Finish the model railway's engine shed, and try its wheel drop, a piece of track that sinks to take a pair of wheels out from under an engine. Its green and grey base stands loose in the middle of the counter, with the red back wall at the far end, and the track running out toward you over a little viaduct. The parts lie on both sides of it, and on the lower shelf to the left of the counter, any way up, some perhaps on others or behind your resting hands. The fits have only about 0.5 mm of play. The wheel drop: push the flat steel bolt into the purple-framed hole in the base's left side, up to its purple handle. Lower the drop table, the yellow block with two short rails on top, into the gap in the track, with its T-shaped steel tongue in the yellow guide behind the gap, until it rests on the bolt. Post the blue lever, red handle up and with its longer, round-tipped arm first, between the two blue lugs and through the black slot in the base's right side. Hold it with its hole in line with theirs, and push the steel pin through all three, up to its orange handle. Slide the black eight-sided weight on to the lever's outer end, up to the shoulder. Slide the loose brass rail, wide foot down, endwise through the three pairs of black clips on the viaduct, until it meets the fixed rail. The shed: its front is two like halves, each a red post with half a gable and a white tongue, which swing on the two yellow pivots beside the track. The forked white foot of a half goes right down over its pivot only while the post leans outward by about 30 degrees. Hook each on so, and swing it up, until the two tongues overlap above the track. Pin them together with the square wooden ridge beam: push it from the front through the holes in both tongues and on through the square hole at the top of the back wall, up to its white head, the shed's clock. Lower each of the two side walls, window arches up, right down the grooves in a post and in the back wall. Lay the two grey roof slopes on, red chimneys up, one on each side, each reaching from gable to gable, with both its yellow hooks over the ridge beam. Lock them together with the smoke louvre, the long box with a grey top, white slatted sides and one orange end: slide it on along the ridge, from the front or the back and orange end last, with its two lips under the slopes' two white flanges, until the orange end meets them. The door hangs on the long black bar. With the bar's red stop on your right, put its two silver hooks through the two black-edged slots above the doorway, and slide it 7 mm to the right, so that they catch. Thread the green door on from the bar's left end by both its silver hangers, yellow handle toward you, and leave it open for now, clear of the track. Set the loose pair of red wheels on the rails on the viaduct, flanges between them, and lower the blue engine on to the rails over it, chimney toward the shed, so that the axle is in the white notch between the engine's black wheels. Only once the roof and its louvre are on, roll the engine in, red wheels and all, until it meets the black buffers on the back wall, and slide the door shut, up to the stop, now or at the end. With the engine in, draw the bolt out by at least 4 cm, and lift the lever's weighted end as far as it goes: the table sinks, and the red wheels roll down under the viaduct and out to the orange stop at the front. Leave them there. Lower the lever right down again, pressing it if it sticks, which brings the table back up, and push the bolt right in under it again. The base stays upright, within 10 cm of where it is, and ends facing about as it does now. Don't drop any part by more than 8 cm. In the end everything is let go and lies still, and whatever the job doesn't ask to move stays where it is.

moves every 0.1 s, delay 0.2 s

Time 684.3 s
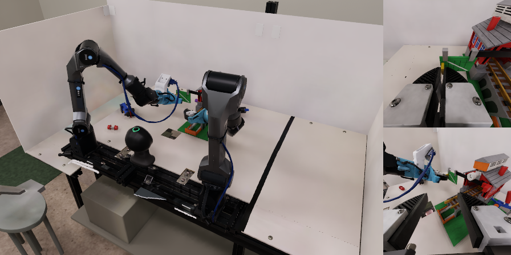C535 R503642486451525584586500550070 L482653530543543579588499453005

L500498499
L500498499
hold
hold
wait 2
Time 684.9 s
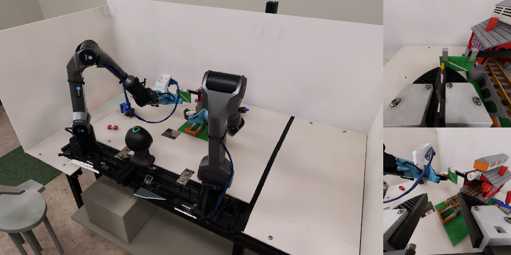C535 R503642486451525584586500550070 L482653530543542580588500453005

hold
L502500499
L504500498
L506499497
L508499497
L508499497
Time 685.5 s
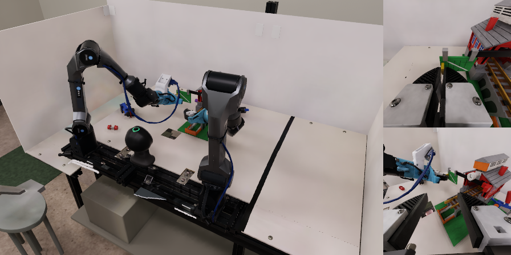C535 R503642486451525584586500550070 L482653529542542580588500453005

L508498497
L506498498
L504498499
L502499500
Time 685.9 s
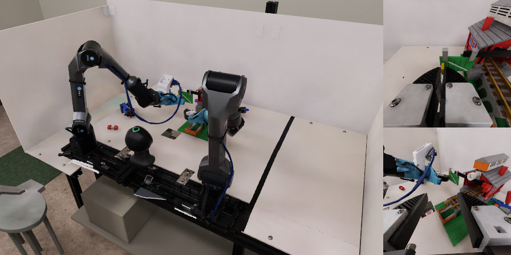C535 R503642486451525584586500550070 L484653528543542580588501453005

L502499500
L502499500
L502499500
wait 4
L503499498
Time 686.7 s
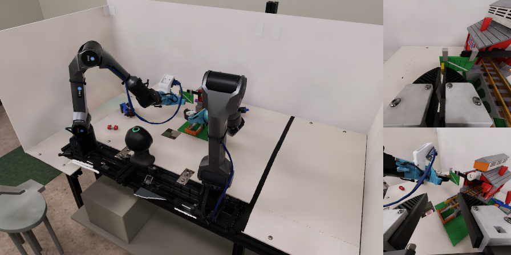C535 R503642486451525584586500550070 L485652528543542580588501453005

L506499496
L508499495
L508499496
L506499497
L506499497
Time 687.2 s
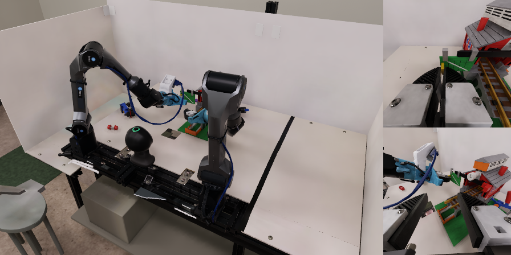C535 R503642486451525584586500550070 L487652527543543580588500453005

L506499497
L505499497
L503499498
hold
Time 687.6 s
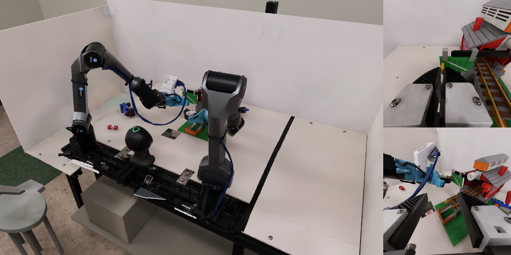C535 R503642486451525584586500550070 L489652526543542580588500453005

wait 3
L501499500
L502499499
L503499499
L503500499
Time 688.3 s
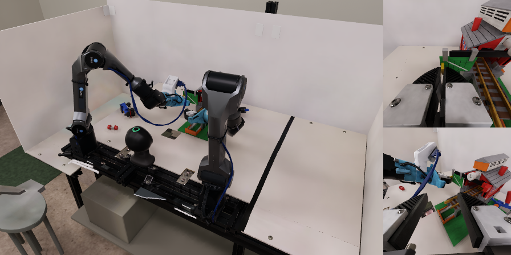C535 R503642486451525584586500550070 L490652525543542580588500453005

L503500498
L503499498
L503499499
L503499498
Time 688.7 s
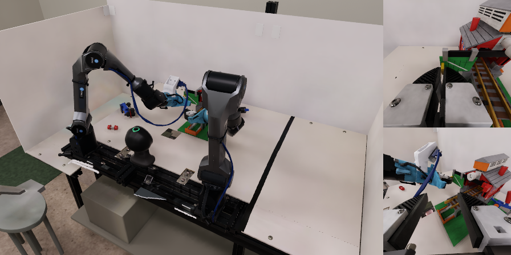C535 R503642486451525584586500550070 L491652525542542580588501453005

L503499498
L503500499
L503499498
L504499498
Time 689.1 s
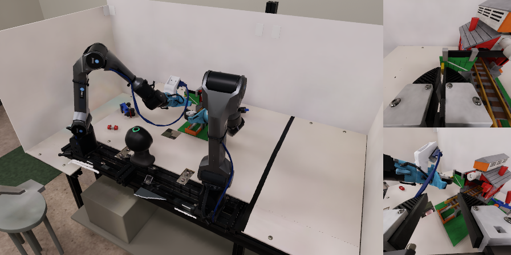C535 R503642486451525584586500550070 L491652525542542580588500453005

L502499499
hold
hold
hold
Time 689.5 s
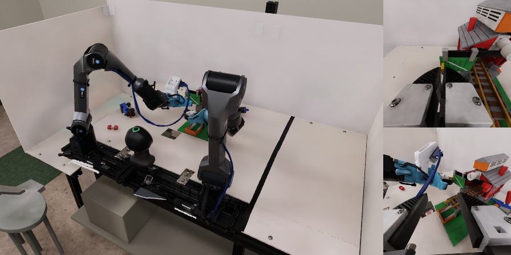C535 R503642486451525584586500550070 L492652524542542580588500453005

L503499499
L504499497
L505499497
L505499497
L504499497
L503499498
hold
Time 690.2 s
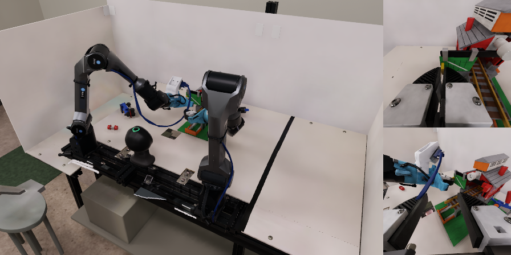C535 R503642486451525584586500550070 L494652523542542580588500453005

hold
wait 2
R515498502500505497500
R530496503499510494500
R536495504499511494500
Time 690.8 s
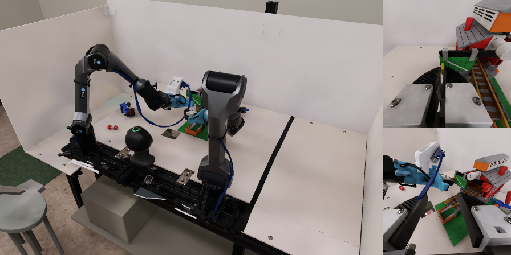C535 R503642486452525584587500550070 L494652523542542580588500453005

R540494507499513493500 L500500500500500500514
R542492510499515492500 L500500500500500500513
R535493510500513493500 L500500500500500500510
R537491513500515494500 L494497492
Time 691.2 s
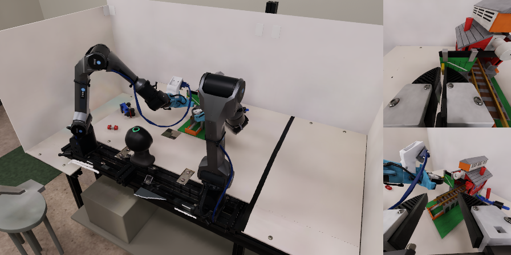C535 R514641487464529589592493540070 L494652523542542580588500453011

R541489516500517494500 L488492483
R533490514501514494500 L488493484
R533489513501514494500 L486486481500500501483
R534487512500514494500 L486480478500501501483
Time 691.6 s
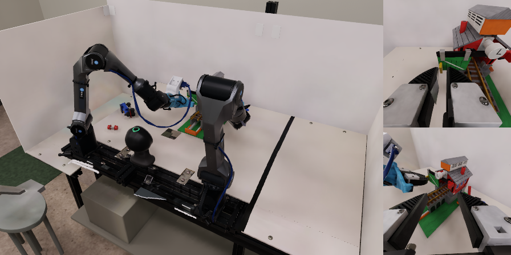C535 R526639491481532593596487524070 L494650519544541580588500452017

R531487511500513494500 L487480480500501501494
R531485508500513495500 L503483483501505499500
R532484505500513495500 L517486485502510498500
R533483503500514495500 L526486484502513497500
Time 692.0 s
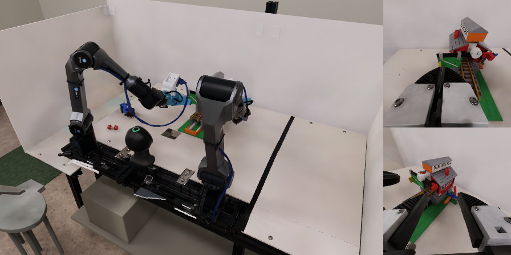C535 R535637494495533594598482512070 L492643513545540579587501450000

R534481499500514495500 L533488482502514497500
R532482496500512495500 L533492482501513497500
R528483494500511496500 L528497484501512498500
R525485495500509496500 L523503486501510500500
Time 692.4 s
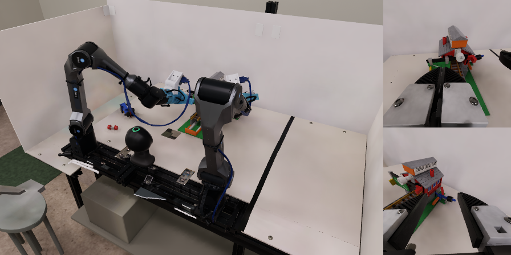C535 R545633495511534593597477497070 L498639509554537576581501442000

R522487495500508497500 L519506488500508500500
R515490497500505498500 L513506492499505500500
R509493499501503499500 L511507497498504500500
R505494500 L510507500498503500500
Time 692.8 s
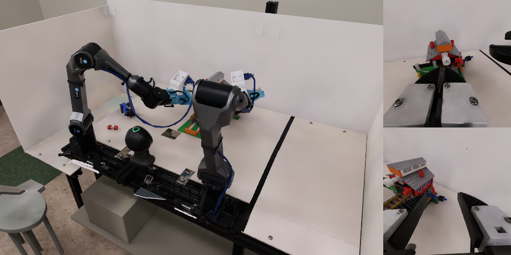C535 R552629493521534592596473489070 L506637505563533571575501433000

R504494500 L510508502498502500500
R504495500 L509509504
R503495501 L508509506
R502495501 L508508506498502501500
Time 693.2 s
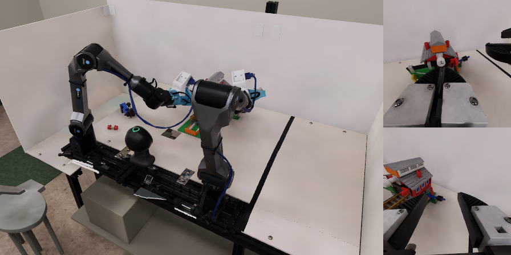C535 R553628493522534591595472487070 L510637503565532568572501431000

R502496501 L506507504
L504507502
L502507501
L501506501
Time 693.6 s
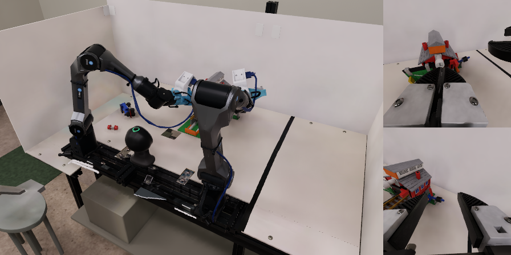C535 R554627493523533591595472486070 L512638505566533568572501430000

L501506501
L501506501
L501505501
L500503501
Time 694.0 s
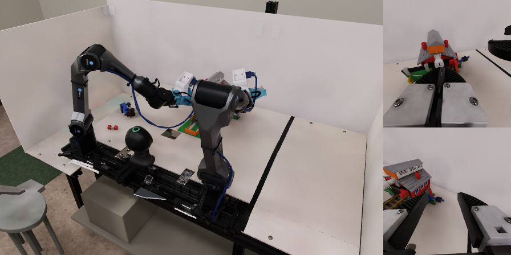C535 R554627493523533591595472486070 L512639505566533567571501430000

hold
hold
hold
L501501503
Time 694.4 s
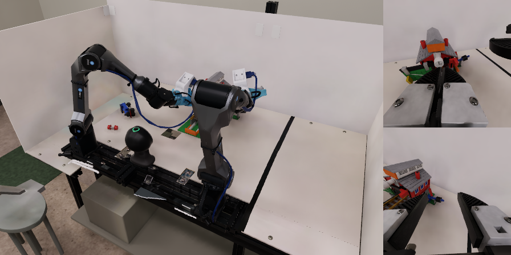C535 R554627493524533591595472486070 L513640505566534567571501430000

L502501506
L501501505
L502500504
L502500503
L502500503
L502500503
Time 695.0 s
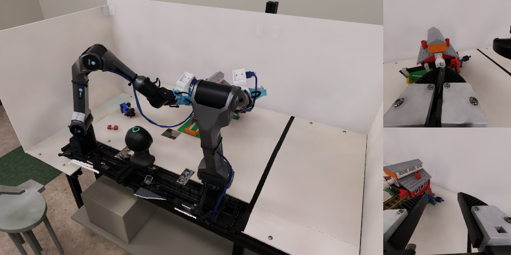C535 R554627493524533591595472486070 L513640507566534567571501430000

L502499503
L502499503
L502499503
L502499503
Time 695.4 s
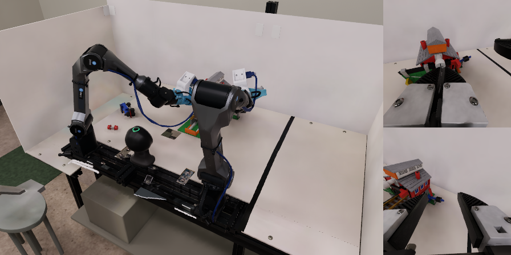C535 R554627493524533591595472486070 L513640508566534567571500429000

L502499502
L501499502
L501499502
L500499502
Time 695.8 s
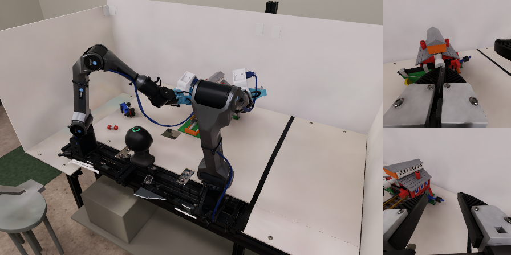C535 R554627493524533591595472486070 L514640508566535566571500429000

L500499502
L500499502
L500499502
L500499502
L500499502
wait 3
L494497493
L488495486
L484488483505504500500
L482482482509508501500
L485480490514511503500
L489479498517512504500
L492481503519513505500
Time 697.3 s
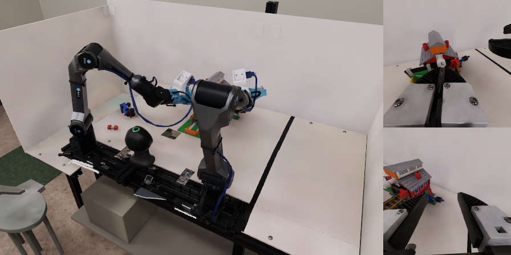C535 R554627493524533591595472486070 L511638506568533566569503427000

L493485506518513506500
L497488503518513507500
L501491501518513507500
L507492500517513507500
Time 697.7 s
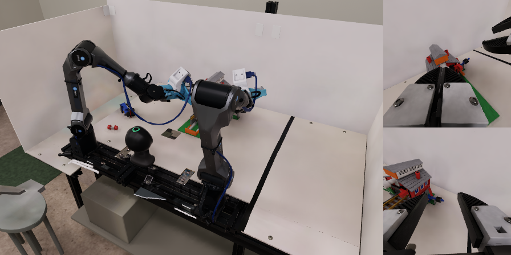C535 R554627493524533591595472486070 L509630509576522561556525421000

L511494499514512507500
L511497498511510506500
L511499498507506504500
L510502498503504503500
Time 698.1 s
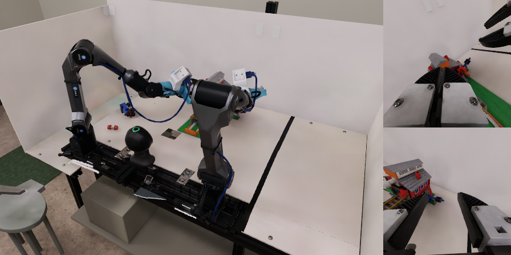C535 R554627493524533591595472486070 L511627511582517554543543421000

L509504499501503502500
L508504499
L508503499
L508503498499501501500
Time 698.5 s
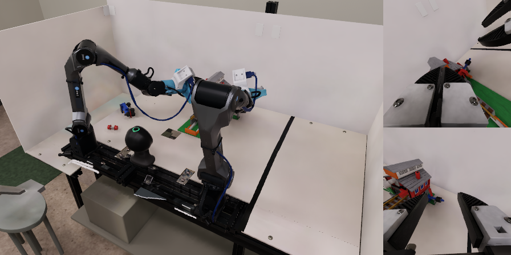C535 R554627493524533591595472486070 L515627512584516551538549422000

L506503497
L503503496
L501503495
L500503495
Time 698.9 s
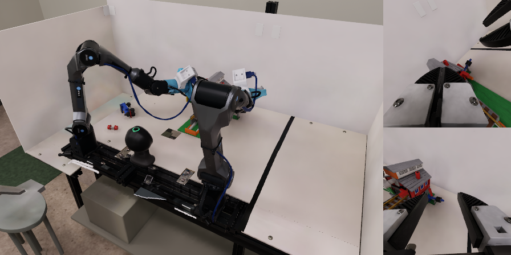C535 R554627493524533591595472486070 L517627514584516551537550422000

L500503495
L500503495
L499503496
L499503497
L499502497
L500502497
L499502498
L499502498
hold
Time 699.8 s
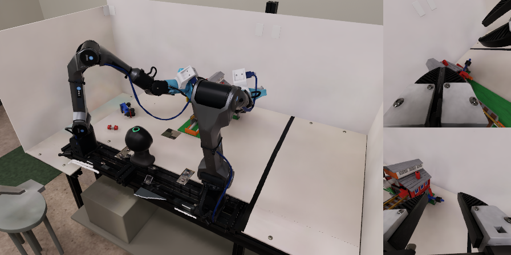C535 R554627493524533591595472486070 L518627513585517551537550422000

hold
hold
hold
L501499503
